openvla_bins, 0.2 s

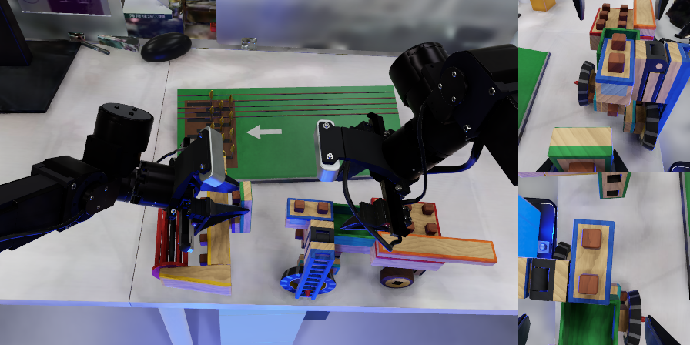R 116 36 597, -50 51 70, 0 -81 59, 73. L -27 39 632, 90 18 39, 7 83 -56, 31. Camera 700, 5 -57 -82

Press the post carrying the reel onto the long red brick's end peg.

137 135 132 128 138 128 214 133 147 150 126 135 141 0
